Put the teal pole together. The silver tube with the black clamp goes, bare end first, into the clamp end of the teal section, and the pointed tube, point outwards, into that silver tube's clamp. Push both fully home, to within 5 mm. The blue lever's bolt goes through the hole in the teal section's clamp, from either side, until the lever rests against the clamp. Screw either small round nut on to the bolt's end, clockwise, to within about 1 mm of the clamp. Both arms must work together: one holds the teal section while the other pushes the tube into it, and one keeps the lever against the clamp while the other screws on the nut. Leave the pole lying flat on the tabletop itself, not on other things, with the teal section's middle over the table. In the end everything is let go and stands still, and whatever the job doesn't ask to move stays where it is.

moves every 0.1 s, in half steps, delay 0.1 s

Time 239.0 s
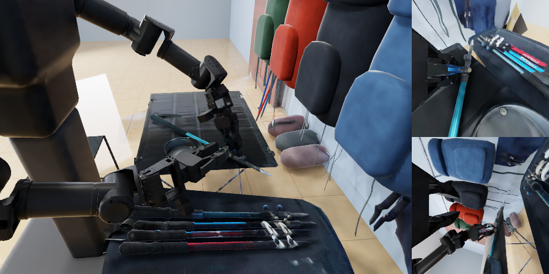C534 R513609399575498566436524573039e391583337 L532651450534586461433551554018e446551488

L498502504
L496502503
L496502503
L498502504
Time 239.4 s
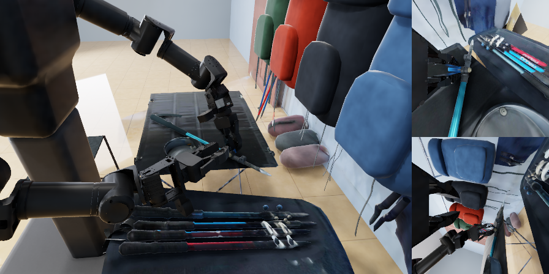C534 R513609399575498566436524573039e391583337 L532651450534586461433551554018e446551488

L497502505
L498502504
L498502504
L498502504
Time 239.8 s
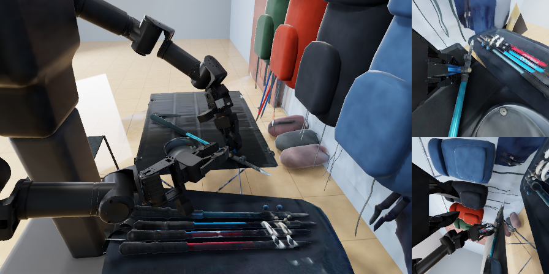C534 R513609399575498566436524573039e391583337 L532651450534586461433551554018e446551488

L498502504
L498502504
L496502503
L496502503
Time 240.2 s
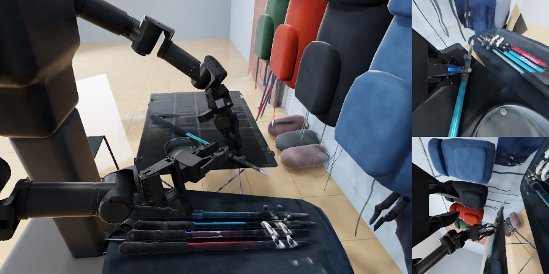C534 R513609399575498566436524573039e391583337 L532651450534586461433551554018e446551488

L497502505
L497502505
L498502504
L498502504
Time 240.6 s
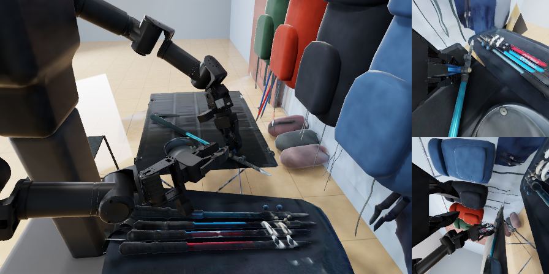C534 R513609399575498566436524573039e391583337 L532651450534586461433551554018e446551488

L498502504
L496502503502500501517
L496502503502500501517
L496502503502500501515
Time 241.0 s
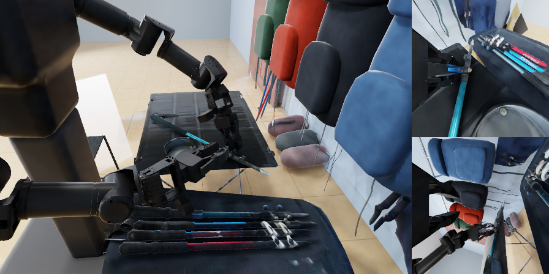C534 R513609399575498566436524573039e391583337 L532651450534586462433550554019e446551488

L497502505502500501506
L497502505
L497502505
L497502505
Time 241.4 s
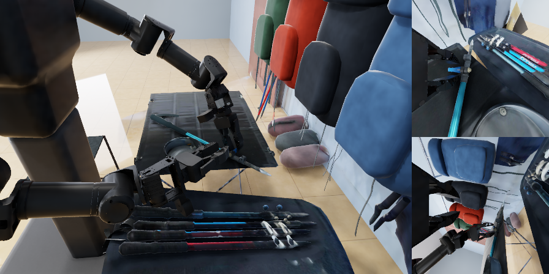C534 R513609399575498566436524573039e391583337 L532651450534586462433550555033e446551489

L498502504
L496494509
L492486512
L488462516
L486442516
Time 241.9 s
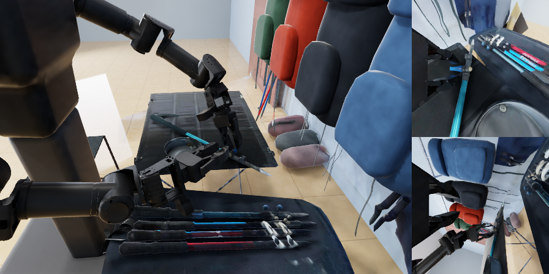C534 R513609399575498566436524573039e391583337 L531650451533586462433550555033e445550492

L488424512
L489416508
L494430504
L496450503
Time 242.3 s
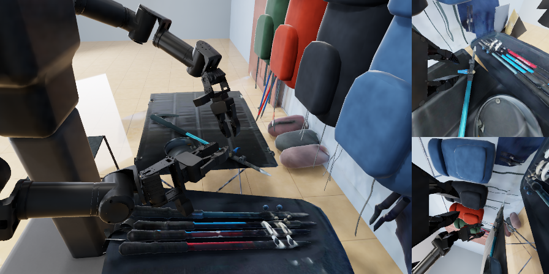C534 R513609399575498566436524573039e391583337 L528635454533587462433550555033e439544507

L495478502
L498492504
hold
hold
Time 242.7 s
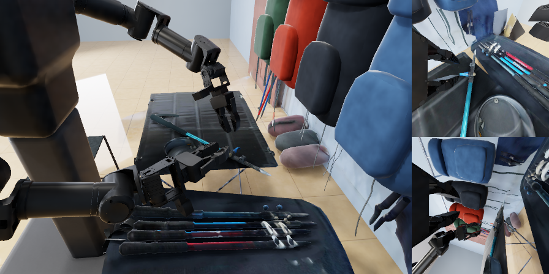C534 R513609399575498566436524573039e391583337 L528631454533586462433550555033e438542510

L500500504
L500500504
hold
hold
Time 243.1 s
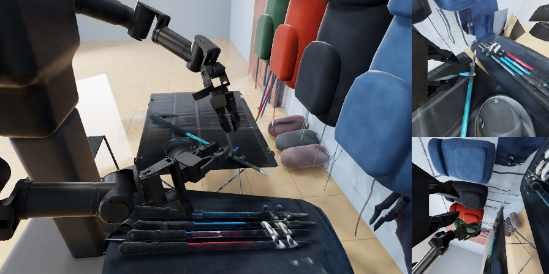C534 R513609399575498566436524573039e391583337 L528631454533586462433550555033e438542510

hold
hold
hold
hold
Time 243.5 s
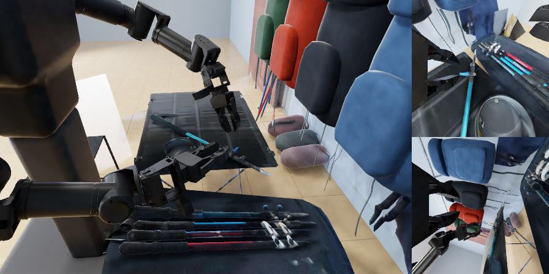C534 R513609399575498566436524573039e391583337 L528631454533586462433550555033e438542510

hold
hold
hold
hold
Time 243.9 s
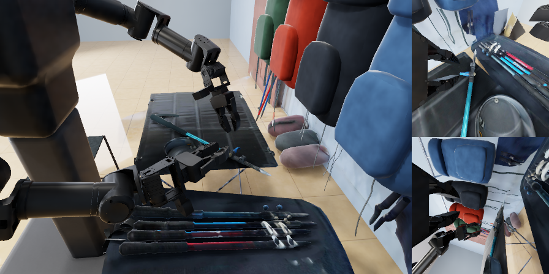C534 R513609399575498566436524573039e391583337 L528631455533586462433550555033e438542510

done
